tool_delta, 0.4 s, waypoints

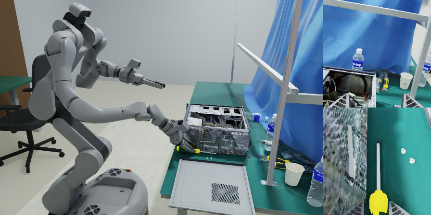R 177 675 1191, 69 70 17, -21 42 -88, 24. L -1 347 1290, 94 25 -24, -21 -16 -97, 58. Base. Camera 703, 0 34 94, 100 0 0

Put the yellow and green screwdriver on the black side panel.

R498500505500500500499 L500500500500500500502 B500500500
